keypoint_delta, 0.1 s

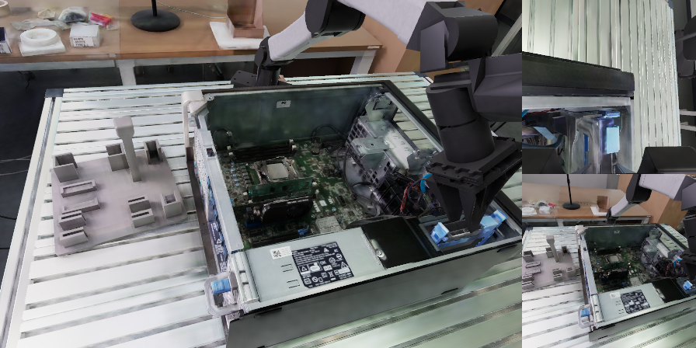R 332 338 263, 55 75 -36, 24 -56 -79, 24. Camera 512, 9 72 69, 99 -12 0

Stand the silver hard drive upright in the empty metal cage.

R496511503504490488492518525
